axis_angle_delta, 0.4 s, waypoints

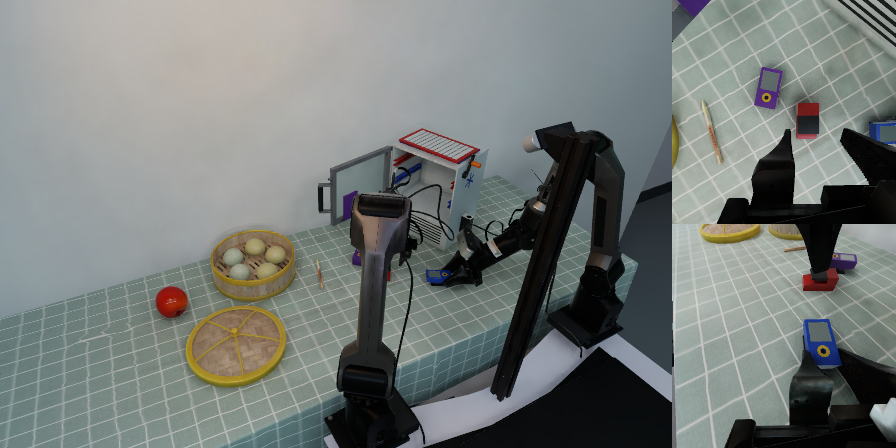R 257 -96 20, 37 66 -65, 87 -48 0, 36. L 348 39 66, 28 -19 -94, -55 -84 0, 69. Camera -441 580 841, 73 -37 -58, -45 -89 0

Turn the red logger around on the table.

right position: -0.3 0.1 0.0; rotation: 0.49 0.57 0.66 0.7; gripper: 5.2
left rotation: -0.89 -0.45 -0.02 0.1; gripper: 7.0
